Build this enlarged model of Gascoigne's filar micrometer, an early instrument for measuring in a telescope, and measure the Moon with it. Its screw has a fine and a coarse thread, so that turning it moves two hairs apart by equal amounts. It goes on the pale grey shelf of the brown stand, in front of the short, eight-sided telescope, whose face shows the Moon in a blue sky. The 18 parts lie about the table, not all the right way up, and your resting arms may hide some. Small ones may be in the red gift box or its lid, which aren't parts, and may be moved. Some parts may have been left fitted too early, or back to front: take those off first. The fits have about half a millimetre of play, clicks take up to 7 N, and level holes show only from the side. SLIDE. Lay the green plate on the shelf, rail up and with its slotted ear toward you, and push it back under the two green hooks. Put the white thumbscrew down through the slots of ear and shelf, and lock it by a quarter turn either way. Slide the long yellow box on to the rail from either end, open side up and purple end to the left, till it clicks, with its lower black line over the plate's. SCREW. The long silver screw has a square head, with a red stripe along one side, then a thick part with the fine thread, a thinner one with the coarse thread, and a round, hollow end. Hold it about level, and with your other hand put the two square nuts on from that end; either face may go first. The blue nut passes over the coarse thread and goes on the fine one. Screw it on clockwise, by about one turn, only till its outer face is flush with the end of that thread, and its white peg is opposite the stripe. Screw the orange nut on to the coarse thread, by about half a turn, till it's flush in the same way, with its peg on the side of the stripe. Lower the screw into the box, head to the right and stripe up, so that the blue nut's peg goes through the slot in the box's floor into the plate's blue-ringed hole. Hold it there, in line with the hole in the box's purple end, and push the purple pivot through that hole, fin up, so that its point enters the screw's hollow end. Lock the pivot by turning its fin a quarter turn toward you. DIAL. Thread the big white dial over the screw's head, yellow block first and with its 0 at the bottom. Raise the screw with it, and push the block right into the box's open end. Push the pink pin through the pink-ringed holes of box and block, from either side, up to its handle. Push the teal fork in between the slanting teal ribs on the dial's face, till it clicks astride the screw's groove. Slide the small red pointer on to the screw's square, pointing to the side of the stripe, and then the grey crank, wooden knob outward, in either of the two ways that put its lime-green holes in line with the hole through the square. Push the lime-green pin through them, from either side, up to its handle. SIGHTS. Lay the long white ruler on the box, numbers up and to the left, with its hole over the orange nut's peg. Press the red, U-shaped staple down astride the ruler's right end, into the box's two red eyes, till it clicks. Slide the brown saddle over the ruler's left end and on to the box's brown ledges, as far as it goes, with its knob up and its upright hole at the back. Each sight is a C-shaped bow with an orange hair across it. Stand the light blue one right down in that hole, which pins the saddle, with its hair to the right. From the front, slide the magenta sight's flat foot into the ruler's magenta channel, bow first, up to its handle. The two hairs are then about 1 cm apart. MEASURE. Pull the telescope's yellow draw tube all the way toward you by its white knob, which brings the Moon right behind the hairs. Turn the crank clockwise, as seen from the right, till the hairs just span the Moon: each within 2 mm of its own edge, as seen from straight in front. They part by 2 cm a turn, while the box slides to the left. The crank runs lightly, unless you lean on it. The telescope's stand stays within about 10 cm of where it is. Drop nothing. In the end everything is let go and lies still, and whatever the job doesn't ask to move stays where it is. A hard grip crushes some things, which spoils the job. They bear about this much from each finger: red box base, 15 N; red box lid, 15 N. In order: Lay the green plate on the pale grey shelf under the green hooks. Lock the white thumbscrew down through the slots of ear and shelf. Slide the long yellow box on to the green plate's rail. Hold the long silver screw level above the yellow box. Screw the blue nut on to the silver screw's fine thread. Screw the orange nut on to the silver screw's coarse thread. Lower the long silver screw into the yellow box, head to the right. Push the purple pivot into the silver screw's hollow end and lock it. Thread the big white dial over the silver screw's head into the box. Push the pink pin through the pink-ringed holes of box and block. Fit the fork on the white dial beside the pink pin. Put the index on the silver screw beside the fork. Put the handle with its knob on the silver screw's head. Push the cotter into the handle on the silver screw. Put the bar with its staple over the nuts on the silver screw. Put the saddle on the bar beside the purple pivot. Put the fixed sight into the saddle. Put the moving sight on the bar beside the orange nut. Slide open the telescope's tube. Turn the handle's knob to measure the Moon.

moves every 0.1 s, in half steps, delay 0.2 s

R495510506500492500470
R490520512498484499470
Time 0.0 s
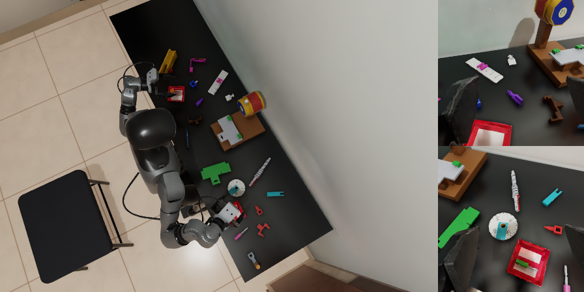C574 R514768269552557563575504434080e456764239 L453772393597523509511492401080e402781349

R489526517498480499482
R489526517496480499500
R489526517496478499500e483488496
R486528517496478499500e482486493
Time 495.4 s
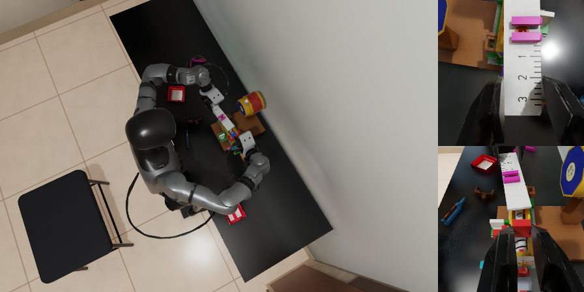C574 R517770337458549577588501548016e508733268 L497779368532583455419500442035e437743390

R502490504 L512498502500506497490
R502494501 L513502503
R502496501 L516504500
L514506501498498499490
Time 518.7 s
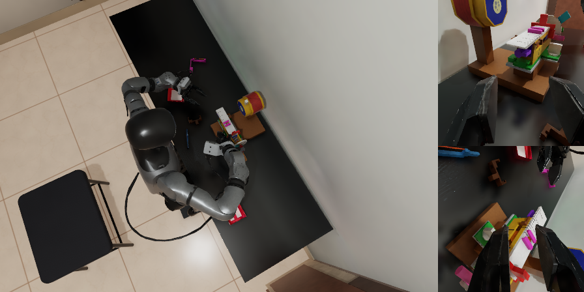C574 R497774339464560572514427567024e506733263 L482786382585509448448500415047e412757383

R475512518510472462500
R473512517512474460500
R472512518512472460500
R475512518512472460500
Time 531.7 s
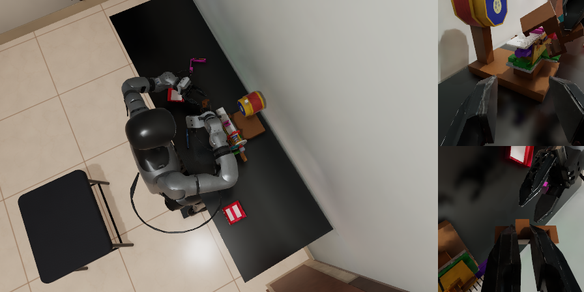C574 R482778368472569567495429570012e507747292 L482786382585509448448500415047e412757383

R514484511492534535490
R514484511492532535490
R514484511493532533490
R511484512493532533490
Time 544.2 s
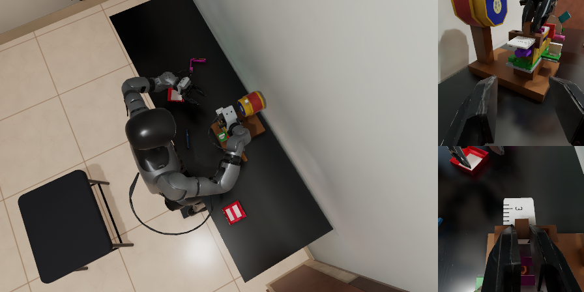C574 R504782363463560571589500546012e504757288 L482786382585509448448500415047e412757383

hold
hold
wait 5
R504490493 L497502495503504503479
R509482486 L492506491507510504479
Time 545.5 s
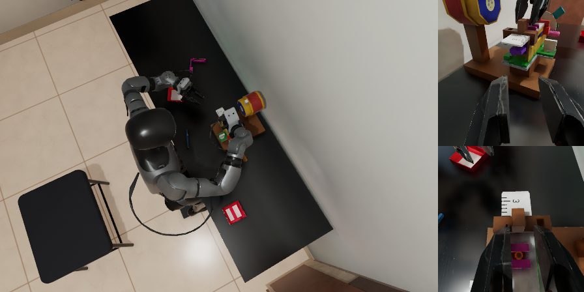C574 R506781360464561571589500546021e505756286 L481786381582512444444502417027e412757384

R500474484502490494500 L486514479511518509500
R493478487504482488500 L483518473515524510500
R492480488505478484500 L479518472518526512500
R489488488502476481500 L477520471518526512500
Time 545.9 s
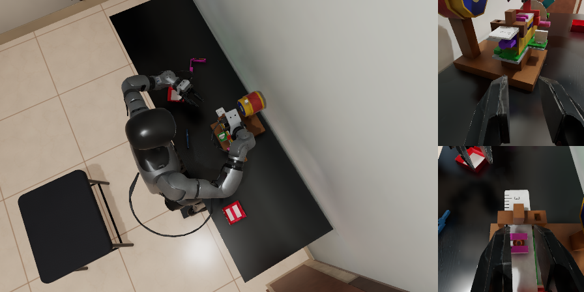C574 R507776357462560570587498549021e506754283 L479788378575520438435505424027e412755384

R490494490504474480500 L478520470518526512500
R489496491504472480500 L480520471517526511500
R490498490505474478500 L479522472518526512500
R493498489503474477500 L477522471517526514500
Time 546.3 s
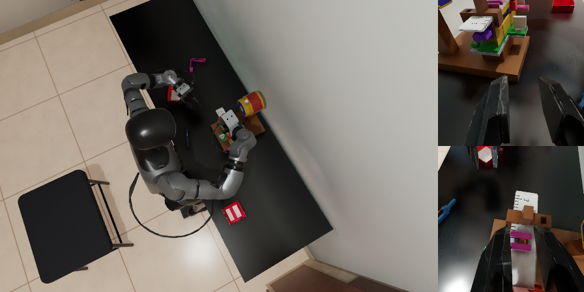C574 R505774355458562566579489560021e507752282 L476791374565531431426508434027e413753385

R492496488505474478500 L477522471517526514500
R490496490504474480500 L477520471517526514500
R493496489504474480500 L479522472518524512500
R492496491504474480500 L479522472518524512500
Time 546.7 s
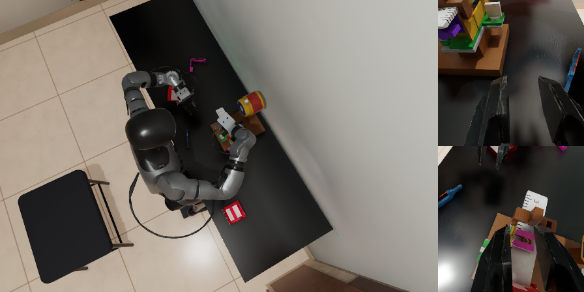C574 R503774352455566560565478573021e507751282 L472794368550544425415509449027e414751386

R493498489504474480500 L479522472518524512500
R493498489504474480500 L477520474518526512500
R493498489505474478500 L477520474518526512500
R493496489505476478500e507478495 L477520474517526514500
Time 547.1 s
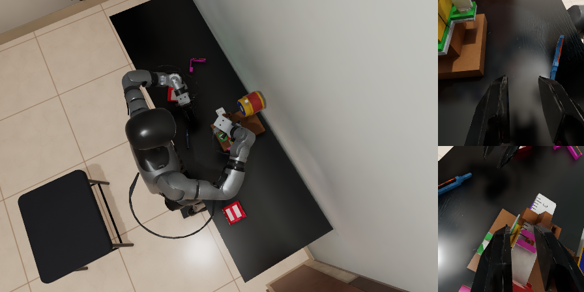C574 R502774350454570555552471580021e508750281 L469797364537553424408508461027e415749387

R493496489504476480500e507474495 L476522473519524515500
R489496488502474481500 L476522475519524515500
R484498492504472485500 L475522474518524512500
R489498488504474483500 L477520474518526512500
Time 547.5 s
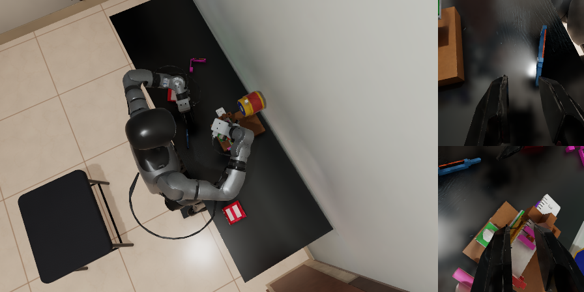C574 R501774348456575550535463586021e508747281 L466800360522563426403505475027e416748387

R493498489505474481500 L476520473518526512500
R492496488506470477500 L484514482511518509500
R490494487506466474500e504472498 L489510491505508507500
R489496486506464471500e504466498 L495504496
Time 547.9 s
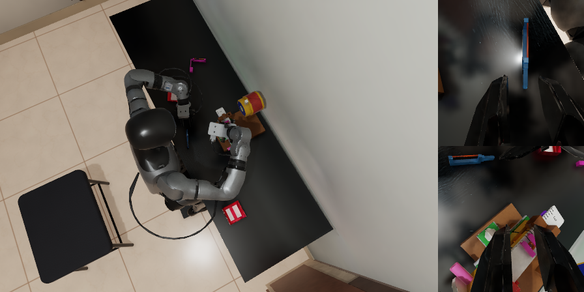C574 R499773346456578544517459589021e509746281 L463802356508572431401501490027e417748388

R485498483504462473500 L498502496
R480498484505460475500 L498500496
R485498483507462472500
R488498483506462471500
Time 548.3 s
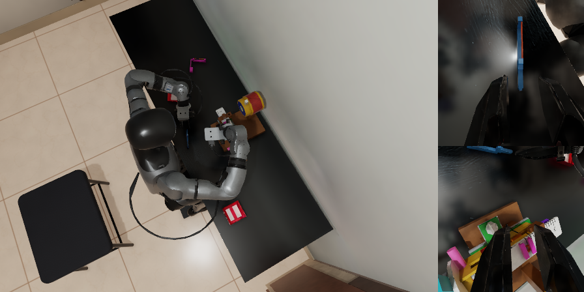C574 R497773343461584538489455589021e509742281 L462803356505573432400499492027e418748388

R490496484506462471500e501470498
R489496486506462471500e502466501
R488500483504462473500
R485502483506462474500
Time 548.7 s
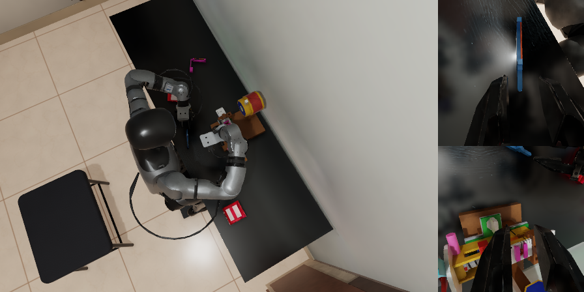C574 R495772340468589532461457581021e510739281 L462803355504573432400499492027e418748388

R487498484506462474500
R489496486507462472500
R489494486507462472500e498472499
R489494486506464471500e498470499
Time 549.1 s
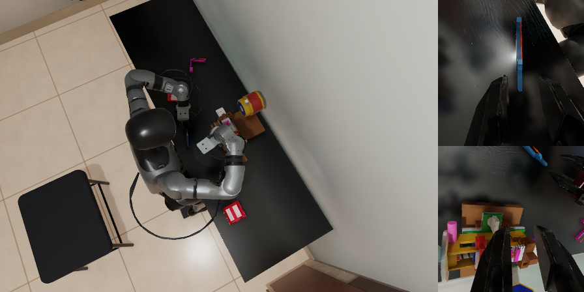C574 R492772337476593528434464566021e510735281 L462803355504573432400499492027e418748388

R488498483504464473500
R485502483503462474500
R489500486506464474500
R494496492505476481500
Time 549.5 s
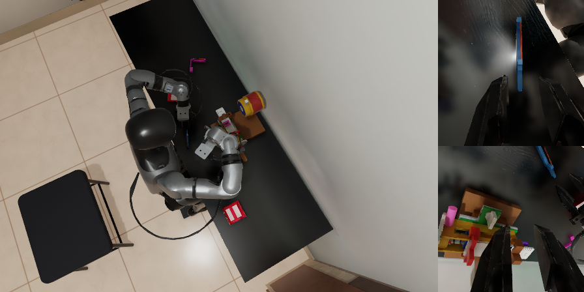C574 R490771334486595527417473549021e509731281 L462803355504573432400499492027e418748388

R495496493504480483500
R497496495504478483500
R496496492504478483500e497480497
R496498492504478483500e497480497
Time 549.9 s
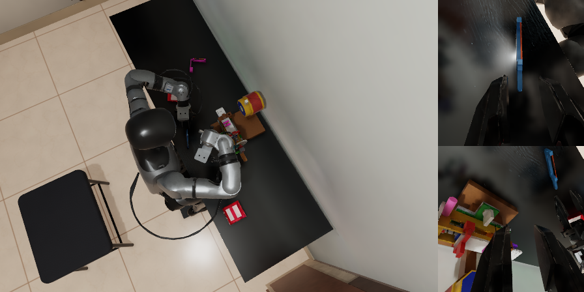C574 R488771332492596527407483533021e509730281 L462803355504573432400499492027e418748388

R495500491501480486500
R494504492502482488500
R495500493502484488500
R495498496502486488500
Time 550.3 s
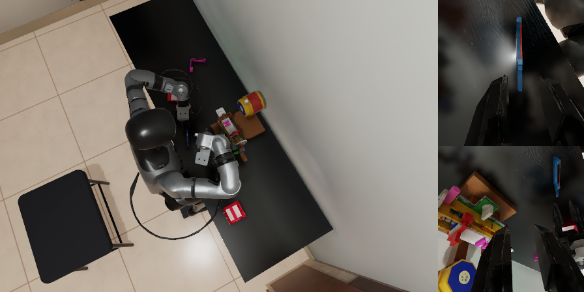C574 R487770330499596529402494518021e509727281 L462803355504573432400499492027e418748388

R495498496503486487500
R495498496503484487500
R497500495503482487500
R498500496502488491500
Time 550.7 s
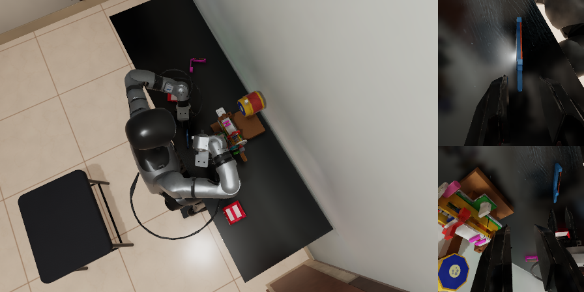C574 R486770329502595530400499509021e509727281 L462803355504573432400499492027e418748388

R497500497502488491500
R497498497503488490500
R495498496503484487500
R495498496502484488500
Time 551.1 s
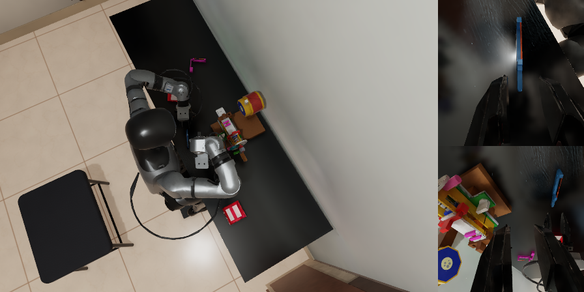C574 R485770328506594532400507499021e509726281 L462803355504573432400499492027e418748388

R497500497502488491500e497486500
R498500499501494496500e497488500
hold
R502504501
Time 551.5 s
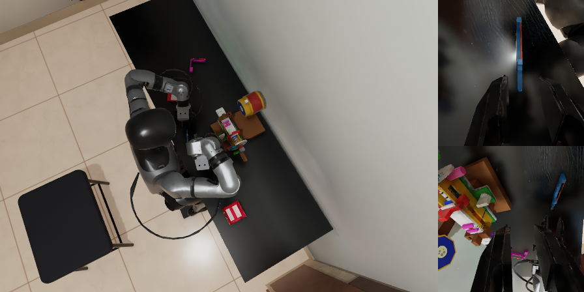C574 R484769327509593535401514490021e508725281 L462803355504573432400499492027e418748388

R502504501
hold
hold
hold
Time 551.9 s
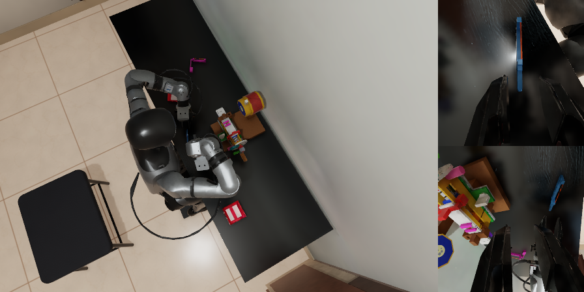C574 R484770327509593535401514489021e508724281 L462803355504573432400499492027e418748388

hold
hold
hold
L500520490
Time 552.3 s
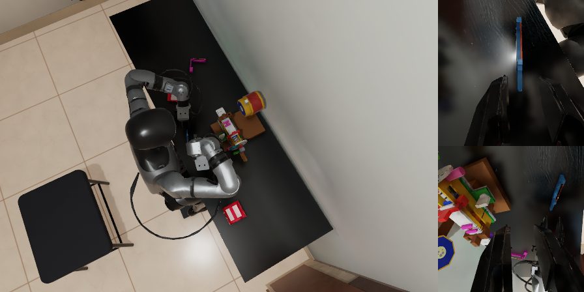C574 R484770327509593534401513491021e508724281 L462803355504573432400499492027e418748388

L501536483
L500534484
L498532490
L498528490
L497528487
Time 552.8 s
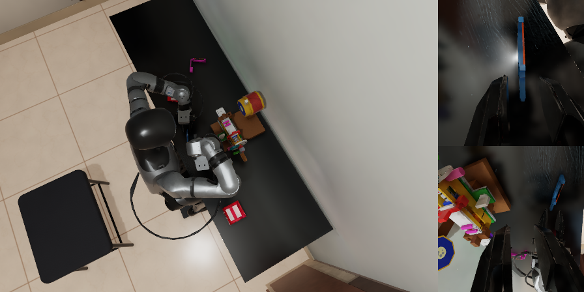C574 R484770327509593534401513491021e508724281 L462807352504573431400499493027e418752387

L496522492
L496518492
L496516492
L496514492
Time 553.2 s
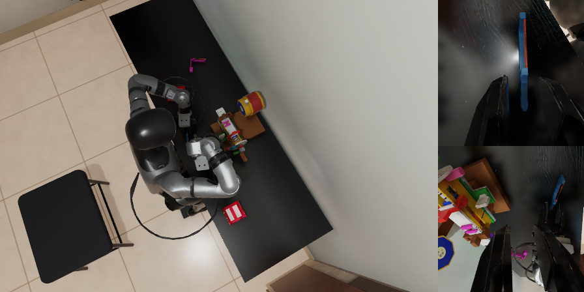C574 R484770327509593534401513491021e508724281 L462811350504573432400499493027e419755387

L496512492
L496512492
L498512490
L496510492
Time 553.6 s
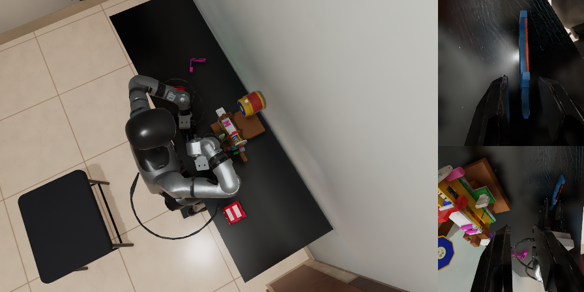C574 R484770327509593534401513491021e508724281 L462813349504573432400499492027e419756386

L497506495
L497504497
L496502499
L497502497
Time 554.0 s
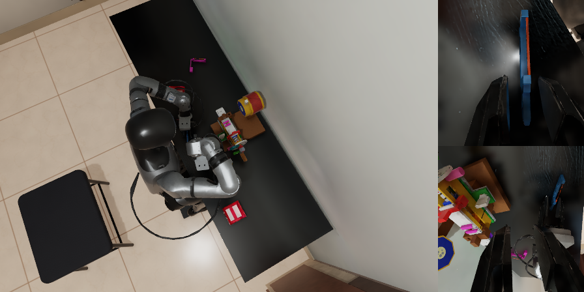C574 R484770327509593534401513491021e508724281 L462814348504573432400499492027e420757386

L496502499
hold
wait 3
L500500500500500500473
L500500500498500499473
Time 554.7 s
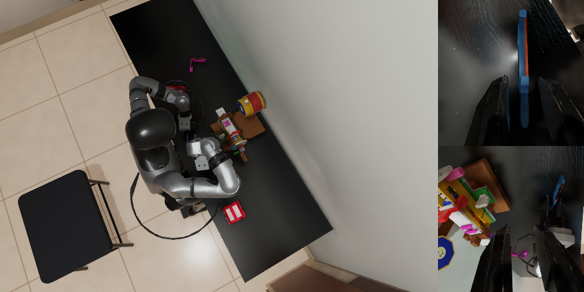C574 R484770327509593534401513491021e508724281 L462814348504573432400498492027e419757386

L500500500498500499486
hold
hold
hold
